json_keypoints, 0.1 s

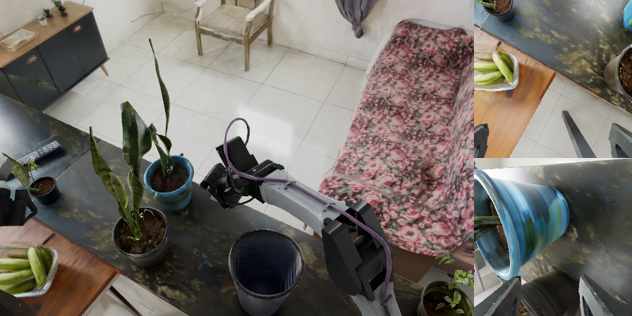R 447 101 137, 35 61 -71, -34 -63 -70, 41. L 277 479 296, 46 -3 -89, 1 -100 4, 90. Camera -111 -2 894, 66 3 -75, 2 -100 -2
{"right": {"points": [404.7, 28.1, 222.5, 457.1, 120.2, 158.3, 436.4, 81.4, 115.3]}, "left": {"points": [221.7, 482.2, 402.3, 277.6, 424.3, 297.8, 276.1, 533.8, 293.8]}}

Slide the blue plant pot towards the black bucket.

{"right": {"points": [409.9, 45.3, 219.7, 462.4, 144.4, 166.6, 440.2, 110.7, 118.8]}}
